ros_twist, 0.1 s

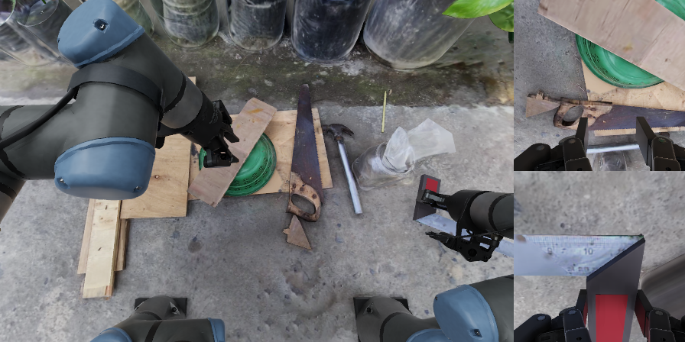R 315 -415 122, 28 -11 -95, 37 93 0, 44. L 410 88 247, 0 -34 -94, 100 0 0, 44. Camera 211 31 704, 31 1 -95, 0 -100 -1

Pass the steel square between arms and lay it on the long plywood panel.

right_twist: {linear: {x: -0.064, y: 0.107, z: 0.228}, angular: {x: -0.01, y: 0.08, z: 0.63}}
right_gripper: {position: 0.004}
left_twist: {linear: {x: 0.000, y: 0.000, z: 0.000}, angular: {x: 0.00, y: 0.00, z: 0.00}}
left_gripper: {position: 0.044}
